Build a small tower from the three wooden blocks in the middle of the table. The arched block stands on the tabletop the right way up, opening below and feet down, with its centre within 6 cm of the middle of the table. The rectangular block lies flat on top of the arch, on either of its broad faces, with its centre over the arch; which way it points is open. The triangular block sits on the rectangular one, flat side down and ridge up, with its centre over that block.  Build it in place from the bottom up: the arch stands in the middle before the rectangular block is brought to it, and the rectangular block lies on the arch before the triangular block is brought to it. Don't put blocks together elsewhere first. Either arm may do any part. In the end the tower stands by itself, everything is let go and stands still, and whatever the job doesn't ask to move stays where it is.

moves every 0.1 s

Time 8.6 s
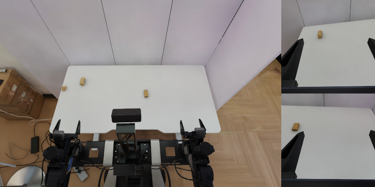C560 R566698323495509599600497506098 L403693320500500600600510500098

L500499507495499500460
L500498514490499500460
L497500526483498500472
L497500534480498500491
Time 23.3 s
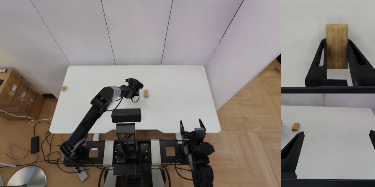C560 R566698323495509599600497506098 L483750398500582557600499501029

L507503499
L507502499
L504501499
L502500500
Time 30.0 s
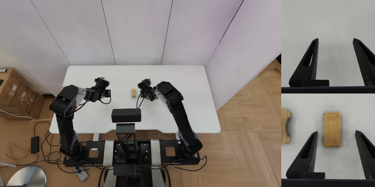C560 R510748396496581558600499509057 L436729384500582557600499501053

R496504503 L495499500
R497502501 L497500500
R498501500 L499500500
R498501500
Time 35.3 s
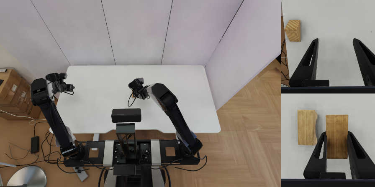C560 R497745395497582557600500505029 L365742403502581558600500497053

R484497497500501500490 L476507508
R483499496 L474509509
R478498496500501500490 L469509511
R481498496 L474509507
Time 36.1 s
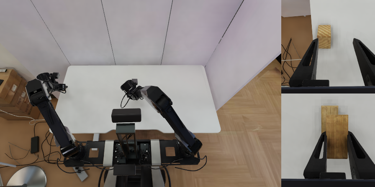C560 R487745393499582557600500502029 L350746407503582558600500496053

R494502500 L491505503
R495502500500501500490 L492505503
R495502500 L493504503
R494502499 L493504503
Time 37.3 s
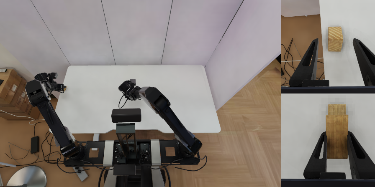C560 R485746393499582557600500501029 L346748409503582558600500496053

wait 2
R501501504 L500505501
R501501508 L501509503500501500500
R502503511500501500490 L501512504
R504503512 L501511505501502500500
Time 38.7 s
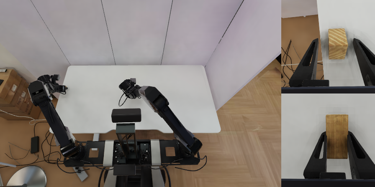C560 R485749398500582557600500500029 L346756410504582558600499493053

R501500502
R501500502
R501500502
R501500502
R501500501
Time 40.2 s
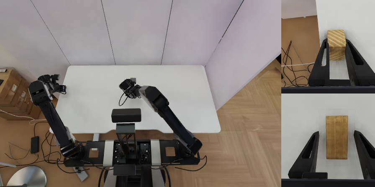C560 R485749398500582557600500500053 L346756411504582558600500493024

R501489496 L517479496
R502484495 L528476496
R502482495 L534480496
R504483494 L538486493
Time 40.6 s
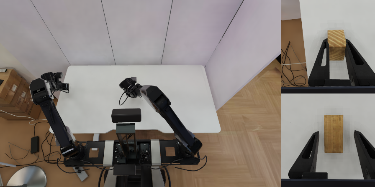C560 R486744397500582558600500500053 L356748410504581558600500494024

R503489496 L526492494
R504489495 L526492494499500500490
R506489494 L529492493
R508486493 L538491492
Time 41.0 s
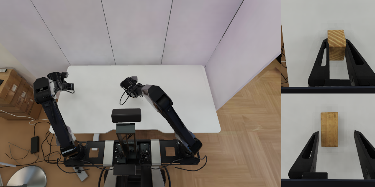C560 R488740395500582557600500500053 L367746408503582558600500494024

R505489496 L528493495
R507491497 L526495494500500500490
R511491496 L529495493
R513489494 L539494492
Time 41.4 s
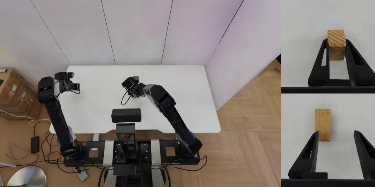C560 R491737393500582557600500500053 L379744407503582558600500495024

R508490497 L528495495
R509492497 L526496494500500500490
R512493496 L528496493
R515492495 L539495492
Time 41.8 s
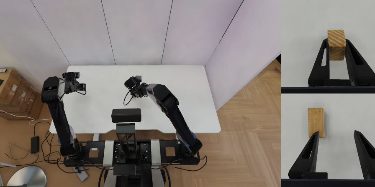C560 R495734392500582557600500500053 L390742405503582558600500496024

R509492497 L528495495
R510494497 L527496494500500500490
R513495496 L529497494
R516494495 L540496492
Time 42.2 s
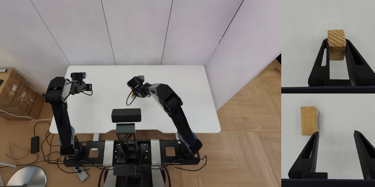C560 R500732391500582557600500500053 L402741403502582558600499497024

R511494497 L528497494
R510495497 L526497494
R513496497 L529498494500498500490
R516495496 L540497493
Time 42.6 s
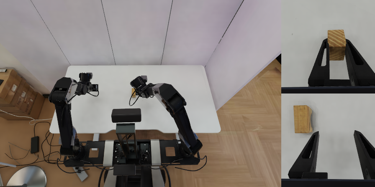C560 R504731390500582557600500500053 L413740402502581558600499498024

R511495497 L529498494
R511496497 L526498494
R513497497 L528498494
R517497496 L539497493
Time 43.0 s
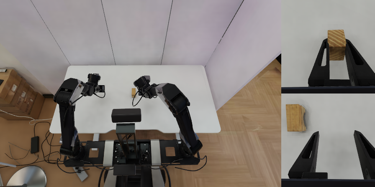C560 R509730389500582557600500500053 L425740400501582557600499498024

R512497498 L528497496
R511497497 L527498496
R513498497 L530499495500498500490
R517497496 L540498494
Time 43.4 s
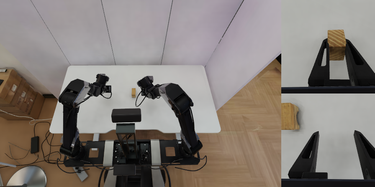C560 R514729388500582557600500500053 L437738398501581558600499499024

R512497498 L529500495
R512498498 L526500496
R513499497 L529500495
R517499496 L539500494
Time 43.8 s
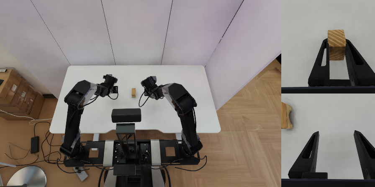C560 R518729387500582557600500500053 L448738397501582558600499499024

R512498497 L529501495
R512498498 L527501496500500501490
R513499497 L529501496
R517499497 L540501494
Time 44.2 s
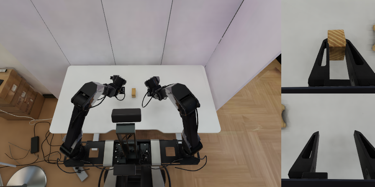C560 R523729386500582557600500501053 L460738396500582558600500500024

R512499498 L528501495
R512499498 L527502496499500500490
R513500497 L528503497
R515500497 L534503496
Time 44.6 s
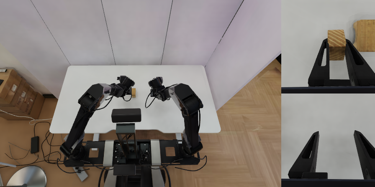C560 R528729386500582557600500500053 L471738394500582557600499501024

R512500498 L528503495
R509499498 L521503498
R508499498 L517504500
R507499499 L514505500
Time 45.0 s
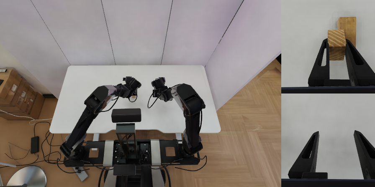C560 R532729385500582557600500500053 L479740394501582557600499500024

R506499499 L511505499
R505500499 L509504499
R504500499 L508503500
R504499499 L507503500
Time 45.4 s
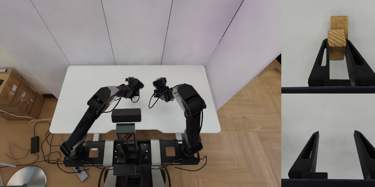C560 R533729385500582557600500500053 L483741394501582557600499500024

R504499499 L507503500
R504499500 L507503500
R502499500 L505502500
hold
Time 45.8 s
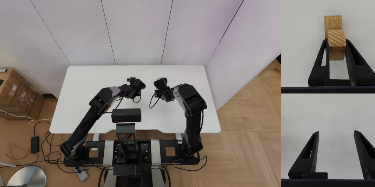C560 R534729385500582557600500500053 L485742394501582557600499500024

hold
hold
hold
hold
L499501505500499500490
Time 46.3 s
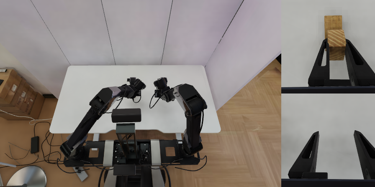C560 R534729385500582557600500500053 L485742394501582557600499500024

L499501509
L499501508
L497503507
L498504506
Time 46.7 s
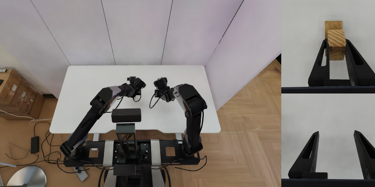C560 R534729385500582557600500500053 L485742396500582557600499501024

L499505507
L499504506
L499505504
L499505502
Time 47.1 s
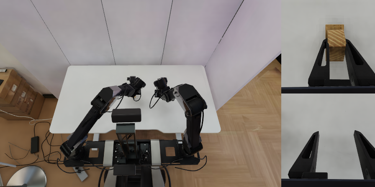C560 R534729385500582557600500500053 L485744398500582557600500501024

L499504501
L499502502
hold
hold
hold
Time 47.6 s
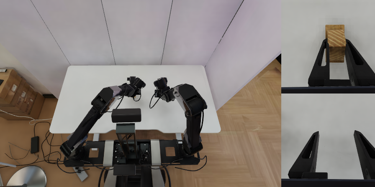C560 R534729385500582557600500500053 L485744398500582557600499501024

L499501500500499500527
L499500500500499500527
L500500500500500500520
hold
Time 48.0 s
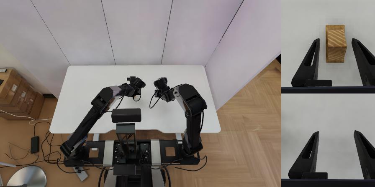C560 R534729385500582557600500500053 L485745398500582557600499501050

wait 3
L500491495
L500481490
L500468482
L502460475
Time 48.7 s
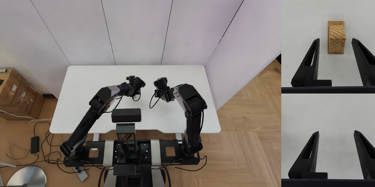C560 R534729385500582557600500500053 L484737394499582557600499502050

L502462472
L502467473
L500481483
L500493493
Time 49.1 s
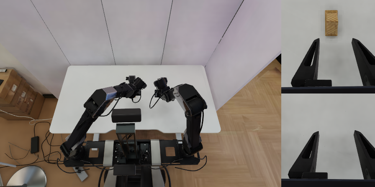C560 R534729385500582557600500500053 L485726387501582558600498501050

L500500498
L499502499
L499502498
hold
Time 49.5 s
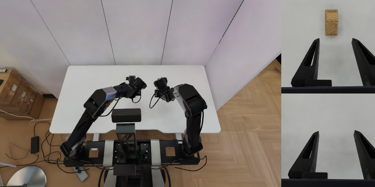C560 R534729385500582557600500500053 L485727386500582558600499501050

hold
hold
hold
hold
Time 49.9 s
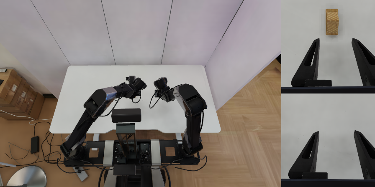C560 R534729385500582557600500500053 L485727386500582558600499501050

hold
hold
hold
hold
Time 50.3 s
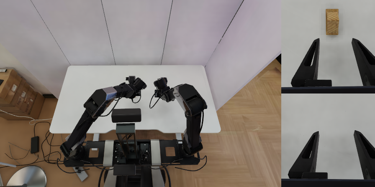C560 R534729385500582557600500500053 L485727386500582558600499501050

hold
hold
hold
hold
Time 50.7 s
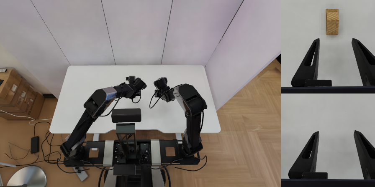C560 R534729385500582557600500500053 L485727386500582558600499501050

done
